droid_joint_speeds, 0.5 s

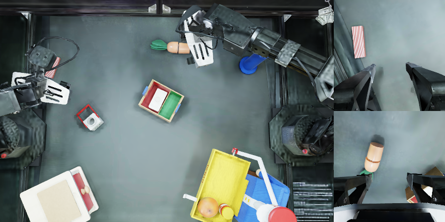R joints -36 17 -1 4 67 129, 257 -83 118, 2 13 -99, -97 -24 -6, 57. L joints 27 -30 58 27 46 -60, 161 303 88, 42 -11 -90, -32 -95 -3, 49. Camera -7 3 835, 11 -4 -99, -1 -100 4

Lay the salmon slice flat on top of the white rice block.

[-0.28, -0.01, 0.28, 0.23, -0.34, 0.02, 0.07, 0.90, 0.23, -0.02, -0.58, -0.14, 1.26, 0.23]
